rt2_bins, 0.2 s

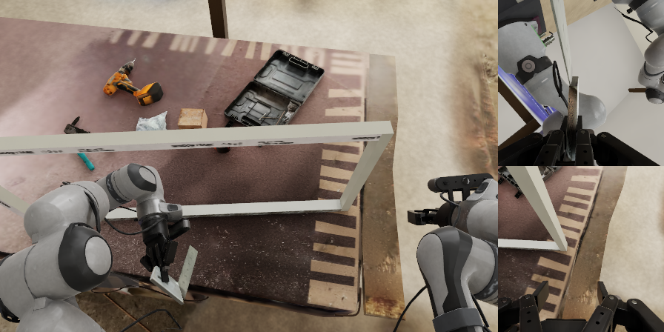R 344 -461 387, 45 0 -89, 0 -100 0, 67. L 263 225 263, -97 -22 5, 22 -80 56, 12. Camera 64 -13 1193, 49 -2 -87, -7 -100 -2

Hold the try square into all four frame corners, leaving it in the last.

0 128 128 128 128 128 128 61 123 172 117 141 122 102 255
